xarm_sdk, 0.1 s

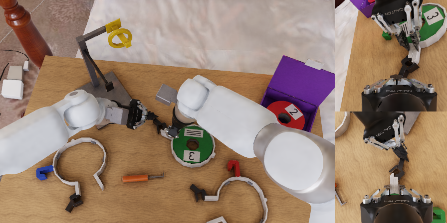R 587 22 122, 9 23 -97, 95 -31 1, 20. L 642 77 117, 40 -59 -70, -86 3 -51, 0. Camera 154 -41 1076, 47 8 -88, 16 -99 0
right.set_servo_cartesian([586.6, 21.7, 122.3, 179.4, -14.3, 72.1])
right.set_gripper_position(166)
left.set_servo_cartesian([641.9, 77.4, 116.5, -144.3, -29.7, -111.4])
left.set_gripper_position(0)

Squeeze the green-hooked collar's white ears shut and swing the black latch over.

right.set_servo_cartesian([584.6, 21.7, 121.3, 179.5, -14.3, 72.1])
right.set_gripper_position(0)
left.set_servo_cartesian([629.0, 87.0, 114.2, -144.8, -29.9, -111.6])
